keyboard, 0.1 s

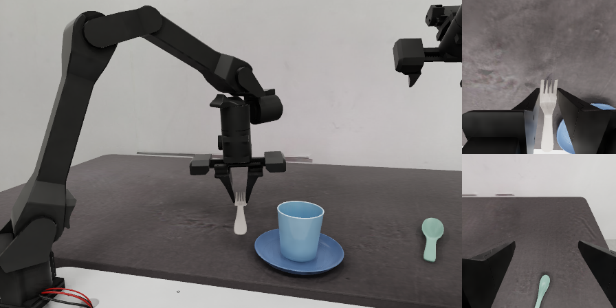R 394 -6 624, 16 63 76, 98 0 -21, 86. L 18 226 626, 6 100 6, 100 -5 -6, 19. Camera 289, 0 21 98, 100 0 0

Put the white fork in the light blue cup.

L> d21 r19 s8 i4 e8 l3 x11
